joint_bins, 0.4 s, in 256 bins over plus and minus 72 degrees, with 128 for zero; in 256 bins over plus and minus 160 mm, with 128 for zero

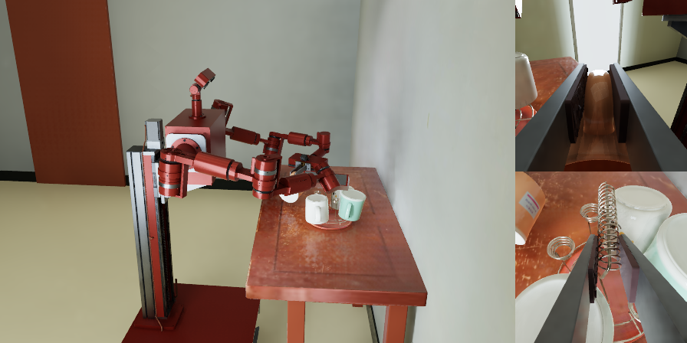R joints -7 74 3 -59 126 49 -56, 576 -29 149, 13 81 -58, 99 -16 0, 15. L joints 20 69 -24 -47 -150 93 91, 433 141 146, -44 -89 -9, -90 44 0, 16. Torso joints 580. Base. Head 0 42. Camera 491 -1777 854, -11 93 -34, 99 11 0

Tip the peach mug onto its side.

128 128 128 128 128 128 128 0 147 139 110 139 132 126 138 0 128 128 128 128 128 128
